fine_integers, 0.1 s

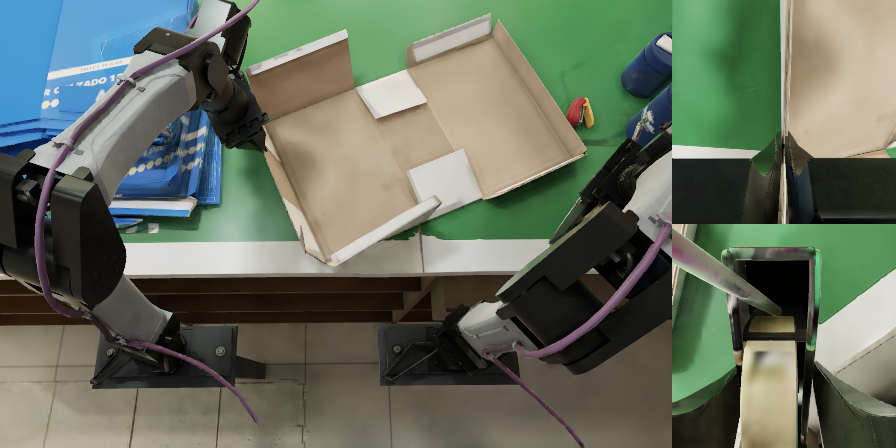R 216 -473 89, 31 -25 -92, -66 -75 -2, 49. L 323 78 109, 22 -17 -96, 38 -89 24, 2. Camera -50 -43 796, 32 0 -95, -1 -100 0
21574,-47286,8867,27674,-10554,5840,4941,32288,7836,10858,28562,6043,2636,178

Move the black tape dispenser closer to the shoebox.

21416,-47373,12199,25043,-13010,6757,807,32379,8120,10717,28580,6427,2716,0
